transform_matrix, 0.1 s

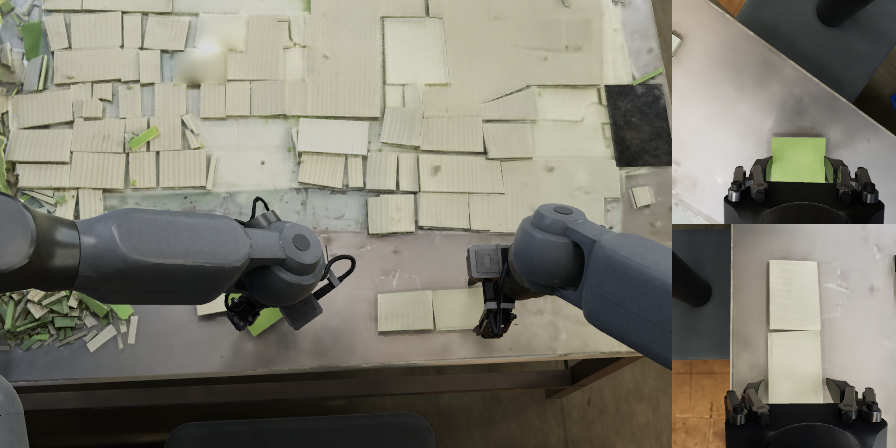R 375 -283 13, 0 15 -99, 100 1 0, 72. L 384 31 17, 2 13 -99, -58 81 10, 59. Camera 99 -66 1251, 32 -1 -95, -5 -100 0
right matrix: -0.010 1.000 -0.004 0.375 0.988 0.010 0.153 -0.283 0.153 -0.002 -0.988 0.013; gripper: 0.072
left matrix: -0.814 -0.581 0.017 0.384 -0.574 0.808 0.135 0.031 -0.092 0.100 -0.991 0.017; gripper: 0.059

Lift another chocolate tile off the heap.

right matrix: -0.010 1.000 -0.005 0.375 0.988 0.010 0.153 -0.283 0.153 -0.003 -0.988 0.017
left matrix: -0.815 -0.579 0.016 0.384 -0.573 0.809 0.134 0.030 -0.091 0.101 -0.991 0.021; gripper: 0.045
